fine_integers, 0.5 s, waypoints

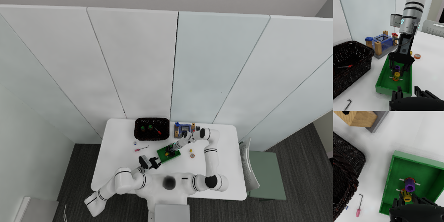R 277 8 61, -10 44 -89, -75 -62 -22, 20. L 202 77 112, 52 -60 -61, -76 -66 0, 29. Camera -141 22 1462, 50 1 -86, 3 -100 1
27687,773,6127,-25059,11084,3910,2002,20225,7669,11177,22986,-10500,11387,2888

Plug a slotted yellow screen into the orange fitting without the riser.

28355,1714,6149,-26503,12226,5610,0,20253,7677,11173,22987,-10487,11384,2840
